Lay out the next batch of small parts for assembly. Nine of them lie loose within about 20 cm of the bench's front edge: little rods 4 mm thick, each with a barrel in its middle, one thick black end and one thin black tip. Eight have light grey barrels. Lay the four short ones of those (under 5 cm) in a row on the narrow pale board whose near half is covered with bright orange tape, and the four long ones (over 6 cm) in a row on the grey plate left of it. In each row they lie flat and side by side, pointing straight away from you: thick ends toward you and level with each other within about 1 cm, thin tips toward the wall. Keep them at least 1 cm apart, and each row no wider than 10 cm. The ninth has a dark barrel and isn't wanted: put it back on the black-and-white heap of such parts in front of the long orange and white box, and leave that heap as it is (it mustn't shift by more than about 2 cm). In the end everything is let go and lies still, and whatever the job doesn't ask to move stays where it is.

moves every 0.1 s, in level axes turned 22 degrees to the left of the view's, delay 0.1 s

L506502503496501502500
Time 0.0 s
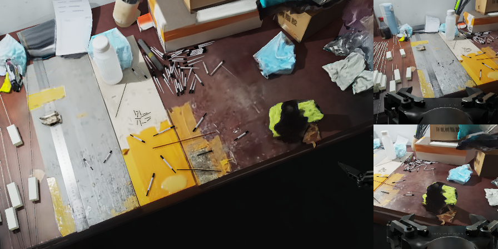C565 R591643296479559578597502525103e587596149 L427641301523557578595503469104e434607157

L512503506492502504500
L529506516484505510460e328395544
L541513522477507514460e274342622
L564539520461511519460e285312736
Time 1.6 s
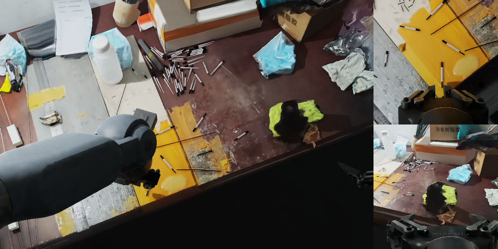C565 R591643296479559578597502525103e587596149 L476669327500600500577500436017e418530298

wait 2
L501502500
L503504501
L504504502e519489505
L505503503e525484505
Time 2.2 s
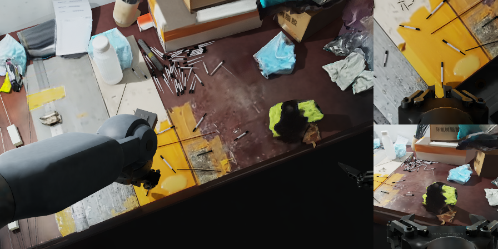C565 R591643296479559578597502525103e587596149 L477670326500600499577499436017e420529298

L503501505
L501502503
L502503502e519489503
L503505501e524487504
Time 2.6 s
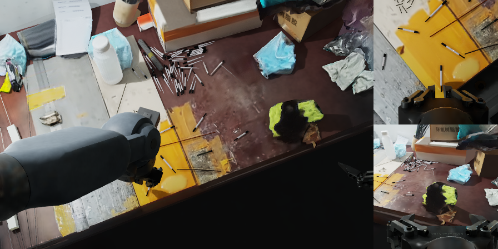C565 R591643296479559578597502525103e587596149 L478671327500600499577499436017e427526300

L502503504
L502504503500499500500
L503503501
L503503501e513495502
